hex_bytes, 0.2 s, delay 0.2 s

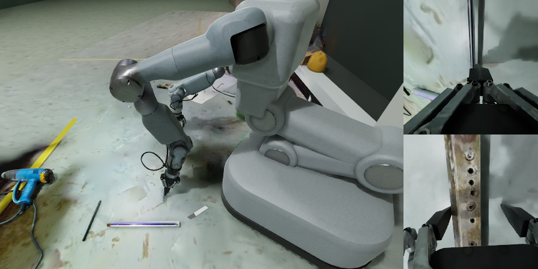R -172 858 1115, -8 99 12, 100 8 4, 81. L -177 860 587, -30 94 -18, 95 30 -1, 0. Camera 877, 0 63 77, 100 0 0

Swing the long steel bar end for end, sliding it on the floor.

7E682A7FA7F27C785337E7FE750838824812861FFF
